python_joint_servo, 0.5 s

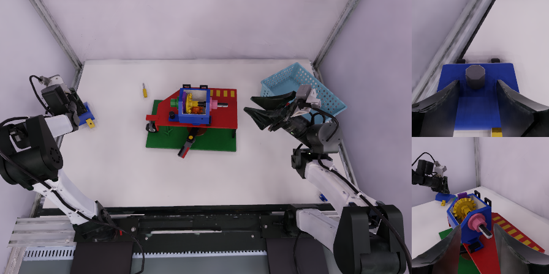R joints 1 65 25 67 -52 23, 294 -158 305, 52 80 29, 84 -54 -1, 39. L joints 21 110 58 22 -8 -3, 459 503 69, 76 43 -49, 48 -87 -1, 42. Camera -89 -10 837, 47 -2 -88, -2 -100 1
right.servo_j([0.022, 1.142, 0.444, 1.177, -0.914, 0.402])
right.gripper.move(0.039)
left.servo_j([0.368, 1.914, 1.005, 0.385, -0.135, -0.051])
left.gripper.move(0.042)

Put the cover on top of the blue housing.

left.servo_j([0.374, 1.976, 1.033, 0.439, -0.131, -0.047])
